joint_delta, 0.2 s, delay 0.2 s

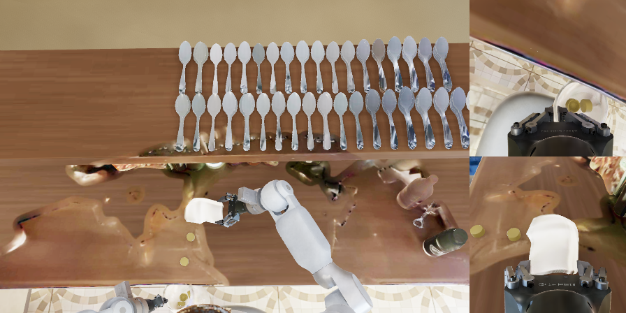R joints -46 69 -4 85 -14 -26 -66, 452 10 37, 9 67 -73, 99 -14 -1, 75. L joints 76 -18 31 -116 -111 0 -28, 169 203 -70, 20 -31 -93, 31 -88 36, 8. Camera 40 -43 1380, 43 -2 -91, -5 -100 0

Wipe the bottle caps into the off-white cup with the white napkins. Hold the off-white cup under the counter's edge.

R492502496493498515509459 L500501498500497499500492
